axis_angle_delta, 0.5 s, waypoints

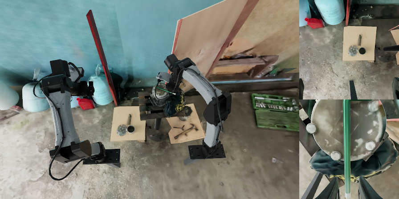R 344 -107 190, 10 14 -98, 91 -42 3, 23. L 274 352 319, 45 -2 -89, 0 -100 2, 98. Camera -149 41 993, 47 -3 -88, -5 -100 0

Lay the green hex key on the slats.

right position: 0.0 0.2 -2.9; rotation: -0.46 0.87 -0.19 3.7; gripper: 2.2
